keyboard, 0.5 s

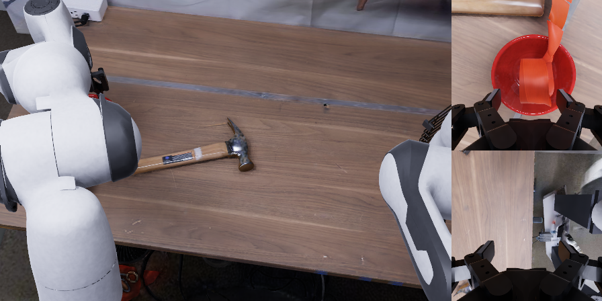R 345 926 424, -3 100 -1, -14 -1 -99, 85. L -343 1107 792, 2 100 2, -97 3 -24, 72. Camera 1241, 0 86 51, 100 0 0

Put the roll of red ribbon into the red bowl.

L> r17 w1 x1
